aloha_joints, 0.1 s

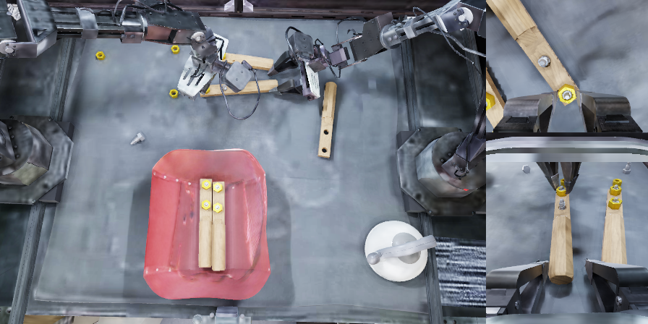R joints -51 23 39 103 47 -147, 219 -88 22, -10 84 -53, 99 10 -2, 40. L joints 26 25 6 -2 57 53, 192 73 35, 0 -3 -100, -90 44 -1, 19. Camera -246 -27 831, 30 1 -95, 3 -100 0
[0.459, 0.431, 0.102, -0.030, 1.000, 0.919, 0.30, -0.898, 0.408, 0.683, 1.806, 0.826, -2.573, 0.64]

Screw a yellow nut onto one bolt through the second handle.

[0.464, 0.449, 0.103, -0.045, 1.006, 1.420, 0.00, -0.897, 0.408, 0.684, 1.809, 0.828, -2.576, 0.63]
